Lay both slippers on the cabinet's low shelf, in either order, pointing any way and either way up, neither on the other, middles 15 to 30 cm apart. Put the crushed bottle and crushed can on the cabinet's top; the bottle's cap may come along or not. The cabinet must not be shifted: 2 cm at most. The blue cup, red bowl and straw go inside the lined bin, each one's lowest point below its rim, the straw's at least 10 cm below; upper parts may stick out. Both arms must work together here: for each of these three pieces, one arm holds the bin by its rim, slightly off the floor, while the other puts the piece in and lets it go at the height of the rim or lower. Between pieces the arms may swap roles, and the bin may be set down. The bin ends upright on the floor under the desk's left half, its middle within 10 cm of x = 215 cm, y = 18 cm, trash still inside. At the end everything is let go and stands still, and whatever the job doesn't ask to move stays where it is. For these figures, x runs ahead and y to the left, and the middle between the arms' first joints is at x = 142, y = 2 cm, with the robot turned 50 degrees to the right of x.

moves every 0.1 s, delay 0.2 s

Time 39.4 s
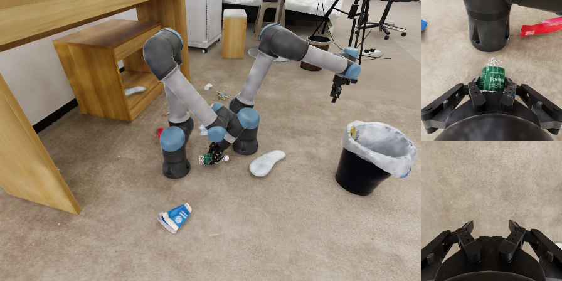C539 R694676572497600499471498404085 L501713474443581488480500598059

L499500500500500500460
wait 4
L500483500
L500465500
L501452500
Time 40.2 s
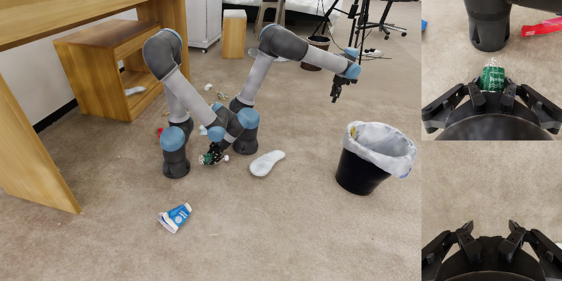C539 R694676572497600499471498404085 L500712474443581488480500598059

L501452500
L501469500
L501486500
hold
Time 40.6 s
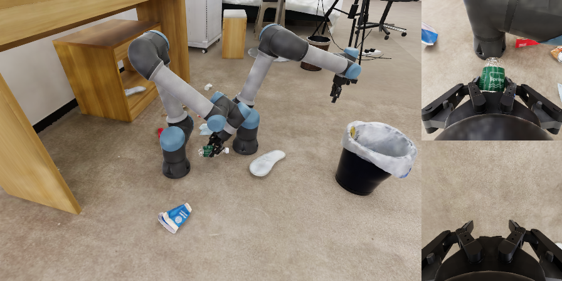C539 R694676572497600499471498404085 L500696474443581488480500598059

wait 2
L502499500500498500490
L505497502500493499490
L509494505501485498490
L514490510502477497490
L518487515502469497490
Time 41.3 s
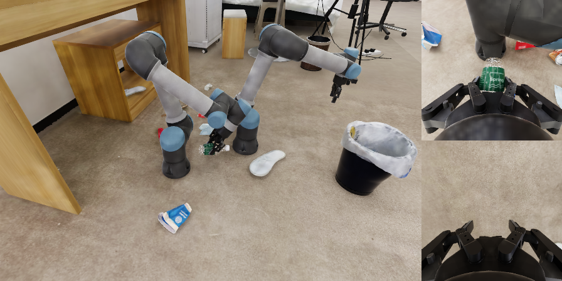C539 R694676572497600499471498404085 L502695475445582484472500596059

L522483521502463496490
L524480528502458496490
L524476536503454496490
L522473544502451497490
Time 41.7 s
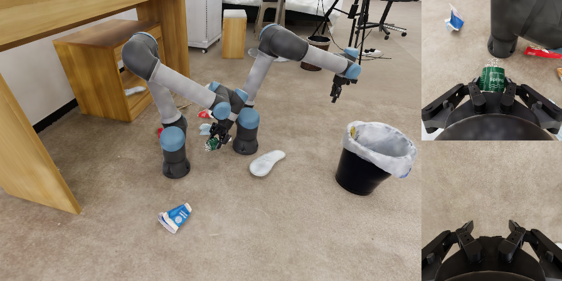C539 R694676572497600499471498404085 L510688484463585463429500571059

L518470552502448497490
L513467559500447497490
L505465565500447497490
L498464568499448497490
